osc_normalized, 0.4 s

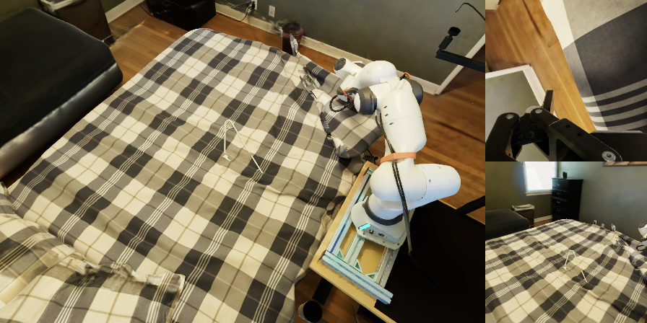R 297 -752 107, -46 -55 -70, 44 54 -72, 88. Camera 228 586 1203, 29 -41 -86, -81 -58 0

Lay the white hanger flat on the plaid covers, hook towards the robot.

[0.206, 0.280, 0.302, 0.000, 0.000, 0.000, -1.00]
